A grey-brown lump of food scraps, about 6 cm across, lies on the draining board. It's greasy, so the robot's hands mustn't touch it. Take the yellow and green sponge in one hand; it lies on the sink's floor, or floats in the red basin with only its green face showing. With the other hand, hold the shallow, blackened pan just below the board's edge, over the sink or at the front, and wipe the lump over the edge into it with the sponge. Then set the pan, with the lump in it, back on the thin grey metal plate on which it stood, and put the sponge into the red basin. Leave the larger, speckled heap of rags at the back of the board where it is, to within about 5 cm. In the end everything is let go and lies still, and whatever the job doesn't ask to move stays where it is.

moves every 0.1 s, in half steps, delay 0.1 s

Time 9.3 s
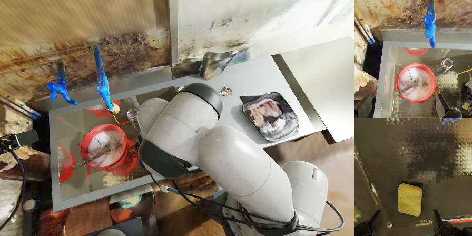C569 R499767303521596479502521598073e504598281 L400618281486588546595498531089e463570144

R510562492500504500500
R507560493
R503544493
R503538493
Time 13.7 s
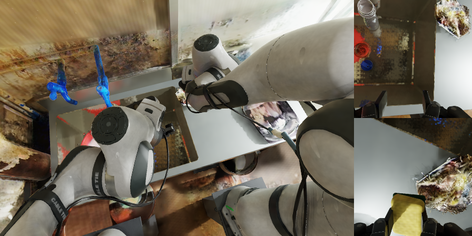C569 R540690352517598506433507574041e562548266 L493667298519596521592475531049e450545189

R591518587506468491490 L623564538493500482495
R589522590505468493490 L629556537495498483491
R588524592505468495490 L629554539497496481495
R580526582507470497490 L632548533499494484491
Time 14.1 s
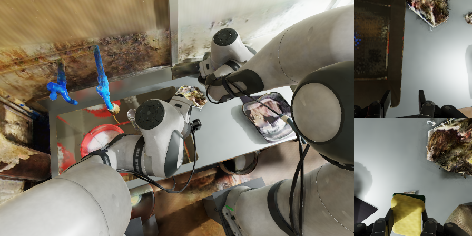C569 R559694370520597514418508556041e566552276 L519680305531594518588465533039e452546218

R573524577505474497490 L634540532501494484495
R546516556502482498490 L637530528503492484493
R531512540502488498490 L638524524503488482500
R511504518502494500490 L639516520505486485494
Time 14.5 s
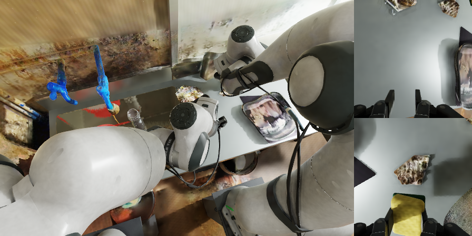C569 R570698381519596519411509545041e569556284 L544686310540590520581456537032e458554237

R503502507 L639510520507484485500
L630510521507486487495
L620516521507486487500
L596536530504490491500
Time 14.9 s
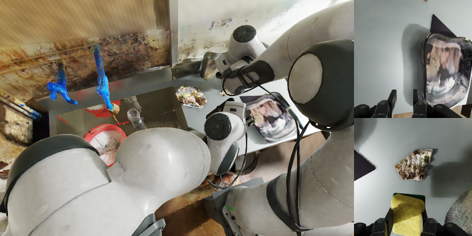C569 R571698382519596520411509544041e570557285 L574689313547583529571445544025e477566243

L588550531503492494500
L557554531
L538540526
L512516510
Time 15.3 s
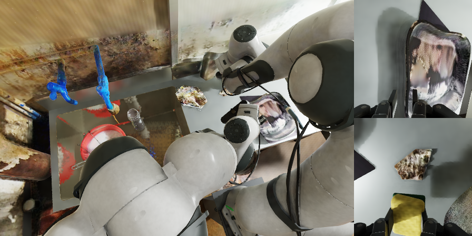C569 R571698382519596520410508544041e570557285 L588699318548582531568442545025e488577245

L501504506
hold
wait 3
R500498500 L509512508495500507500
L520524514489502516500
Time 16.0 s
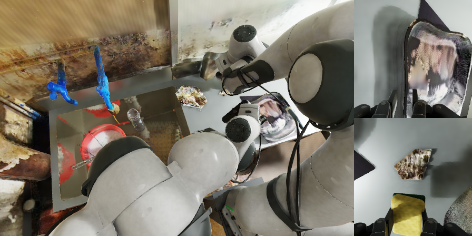C569 R571698382519596520410508544041e570557285 L588700318548582531568443546025e490580245

L531536520491502513500
R500500498 L531542520
L513544517502498498493
L514530513502498498493
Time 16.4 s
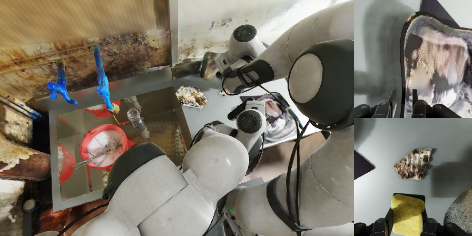C569 R571698382518596520410508544041e570557285 L592707321542587527572450548025e496585244

R500520500 L515510505500500498492
R501540504 L509510504
R501552506 L503510505
R502546509 L503506505
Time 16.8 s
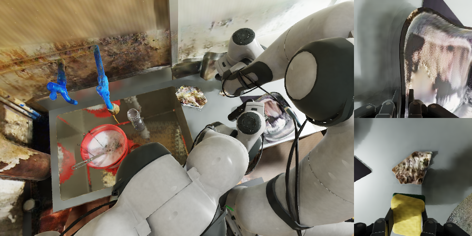C569 R571703382518596519410508544041e570559288 L594710322543586527572449548016e497589245

R501534506 L504504503
R501530504 L502504502
R502518502 L502502502500500500484
R502506502 L500502500500500500484
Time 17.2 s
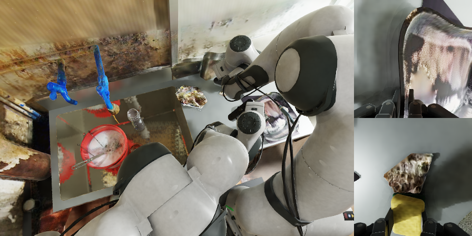C569 R571711383518596519410508544041e570563293 L595711323543586527572449548013e498590245

L500502500500500500487
L502500502500500500492
L502484502502500498492
L502468502503500496492
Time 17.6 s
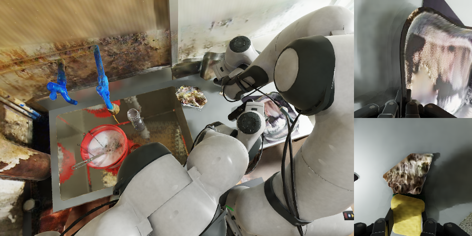C569 R571711383518596520410508544041e569564294 L595711323543586527572449548009e497589245

L502456502505500495492
L503452505505500493492
L505466505505500493492
L506484503
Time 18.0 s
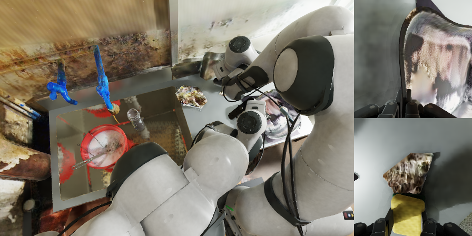C569 R571711383519596520410508544041e569564294 L594705323544585529571447547009e496586245

L503492505
L507488505
L509484506
L507486505
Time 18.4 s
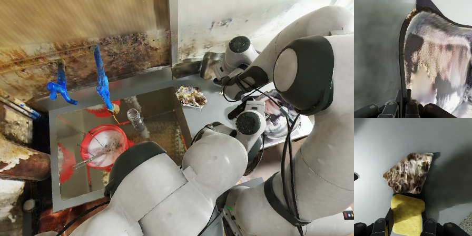C569 R571711383519596520410508544041e569564294 L594705322545585529571447547009e496586245

L507486505
L507486505
L507486505
L507486505
L506490503
L502496502
hold
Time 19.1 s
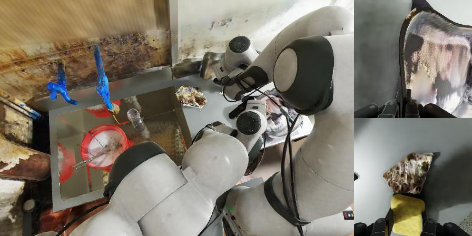C569 R571711383519596520410508544041e569564294 L595704323545584530570446546009e495585245

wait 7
L484500497
L467500492
L430500485500502502492
L408498479
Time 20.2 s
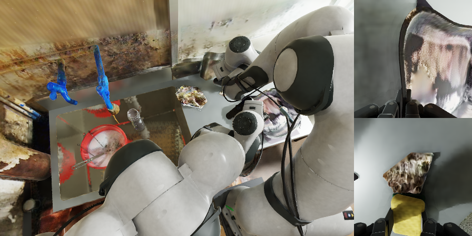C569 R571711383519596520410508544041e569564294 L591704322546584530570446546009e492583246

L387498472498504500492
L382498469
L375496472500504498492
L378496469500506500492
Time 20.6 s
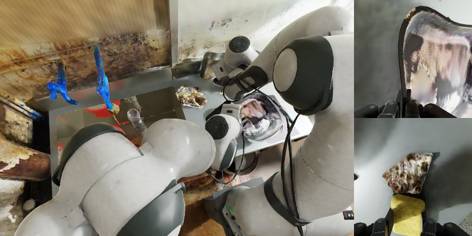C569 R571711383519596520410508544041e569564294 L568704318546584528571446545009e477574252

L385498464500506500492
L384496468
R495500485 L384496468500504500492
R487500471498500500490 L384498466
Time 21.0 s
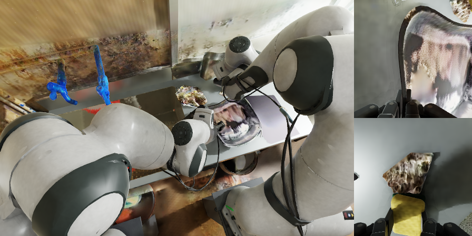C569 R571711383519596520410508544041e569563293 L540704312546584528573446543009e455568256

R474502446496500501490 L384498466498506498492
R466502434 L384496466
R463504428495500503490 L387496464498504498492
R465504428 L384496466500504500492
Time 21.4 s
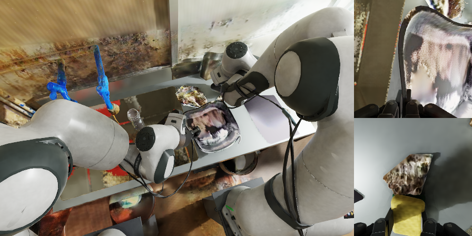C569 R566711374518597518410509543041e568560290 L518704307547584526574446541009e436565256

R466504430 L391496463
R464502430 L389496465498504498492
R465502428498500502490 L386496466498506498492
R467504429 L388496467498506498492
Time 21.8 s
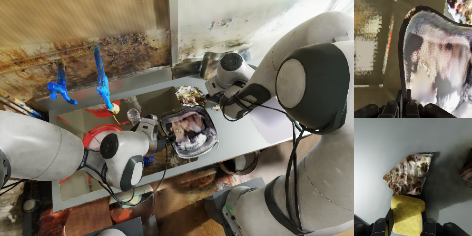C569 R560711361517597517410508543041e565556284 L494704302547584526575447539009e416563248

R468504431496502501490 L408496470
R468504433498504500490 L426498472498504498492
R471502439498516500490 L450506476
R474502442498526500490 L459512482
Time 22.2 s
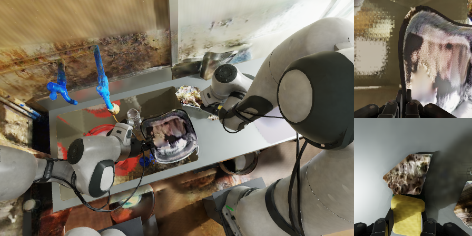C569 R553711347517597515412508548041e562553278 L471704297547585524576447537009e398564236

R477502449498528500490 L478530486
R475502450498530500490 L492544488
R472502452498530500490 L505554493
R472500456498530500490 L513554498
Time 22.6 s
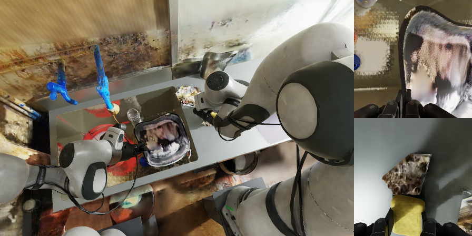C569 R549711338520597511425508565041e560551275 L467712295548585524576447537009e394569239

R467500457500530500490 L513554498
R467500459500530500490 L511552496
R472502466498522500490 L517540497
R478502475498516502490 L525528499
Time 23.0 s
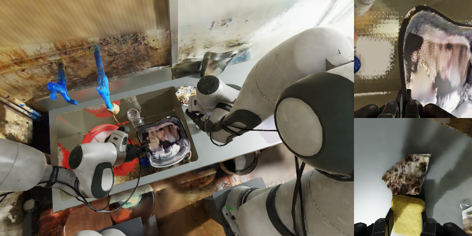C569 R544711331522597507438508578041e558550272 L468721296548585524576447537009e394576248

R488500488500508502490 L523510498
R495500493 L513502494
R496500497 L504500491
L504500491
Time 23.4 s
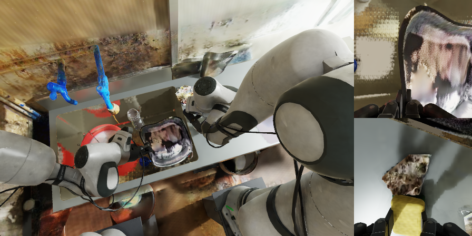C569 R542711329522597506442508581041e558550272 L470723297548585524576447537009e396579252

L510498490
L512498490
L510498490
L510498492
L508498491
L508498491
L508498491
L510498492
L510498492
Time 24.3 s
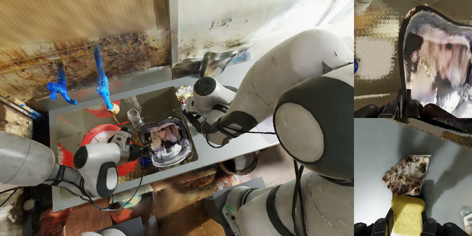C569 R542711329522597506442508581040e558550272 L469723296548585524576447537009e396579252

L507498493
L505500495
L505500495
L505500495
L505500495
L505500495
L505500495
L503500496
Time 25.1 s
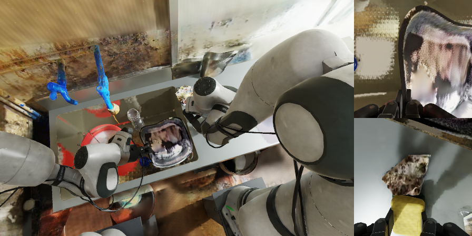C569 R542711329522597506442508581040e557550272 L470723296548584524576446537009e396579252

hold
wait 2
R483498484503510493490
R463496471509520485490
R437492455512522478490
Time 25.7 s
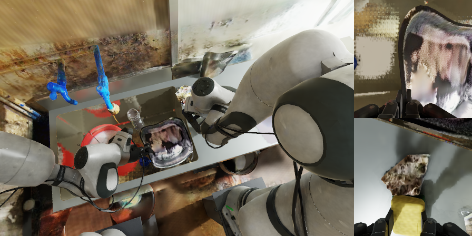C569 R539711327527596507448508585040e555550271 L470723295548584524576446537009e395579252

R427492454513522476490
R421496456510514478490
R408502458508506479490
R417510464504504489490
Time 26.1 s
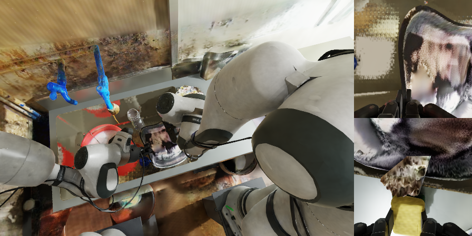C569 R522710317542590511458509590040e546552269 L470723295548584524576446537009e395579252

R432516473
R464512487
R481502494
R494474499
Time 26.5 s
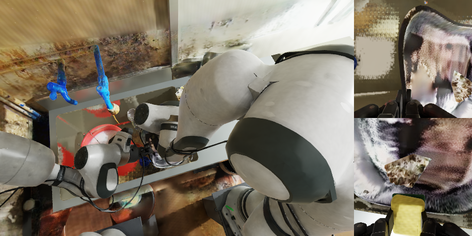C569 R512712313543590510459509591040e540554270 L470723295548584524576446537009e395579252

R507452505
R522412523
R531390530500502502490
R539390554498504510490
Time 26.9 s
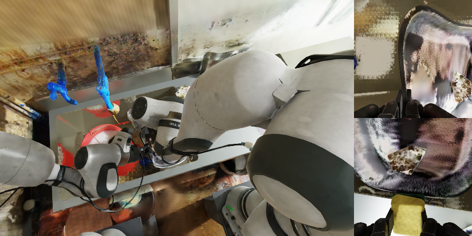C569 R514697317543590511460508591040e547549262 L470723295548584524576446537009e395579252

R543406571497506514490
R548430593495508517490
R543442598494508519490
R540446601494508519490
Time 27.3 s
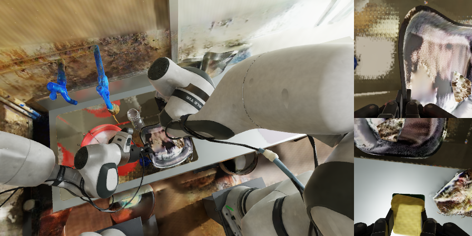C569 R521682332533594507463506593040e557545255 L470723295548584524576446537009e395579252

R542446600494508519490
R537450593495508517490
R534454588493508517490
R525468564496506511490
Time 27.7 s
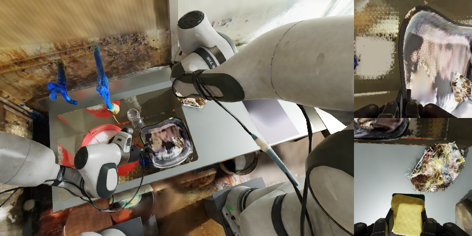C569 R529672352520598502468504595040e560545258 L470723295548584524576446537009e395579252

R518476544496504509490
R507490516
R504496503
R504500499
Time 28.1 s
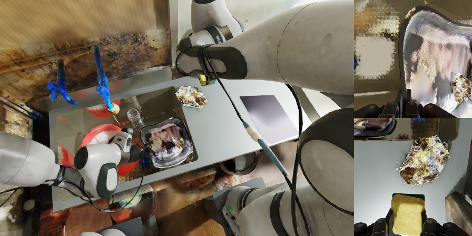C569 R532668360514599500470505595040e560546261 L470723295548584524576446537009e395579252

hold
R504498501
R504498501
R504498501
R504498501
R504498501
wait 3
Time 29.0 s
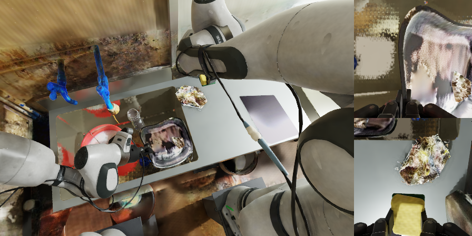C569 R532668360515599499470505595040e560546261 L470723295548584524576446537009e395578251

hold
L491488496
L481476492
L480454490
L487442491
L503432494
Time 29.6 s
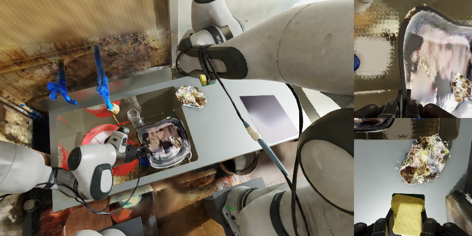C569 R532668360515599499470505595040e560546261 L468717294548584524575446537009e393574245

L509430498
L530448504
L547466509
L588488519
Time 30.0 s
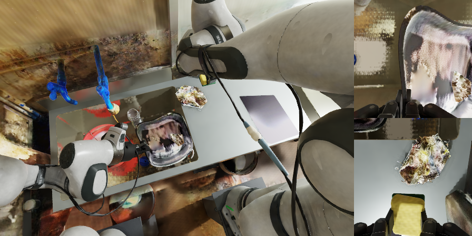C569 R532668360515599499470505595040e560546261 L473705294549584524576446537009e398564237

L609496527
L620502535500496502492
L620504535
L615502538502494502492
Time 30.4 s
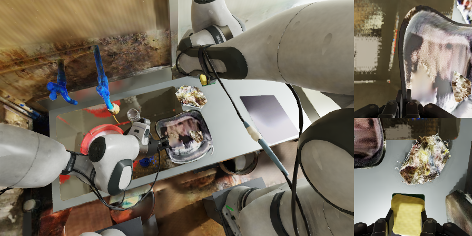C569 R532668360515599499470505595040e560546261 L497704299549584523575446538009e416564249

L615504538
L619502537
L622504535500496500492
L617502539
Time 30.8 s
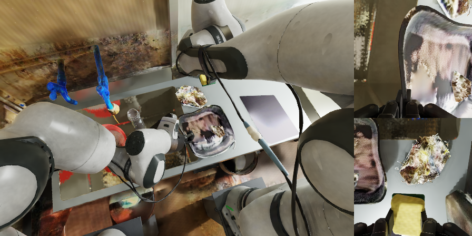C569 R532668360515599499470505595040e560546261 L522704304548584524574446540009e438565256

L619502539502496502492
L623500538502496502492
L625500538
L623500538500496500492
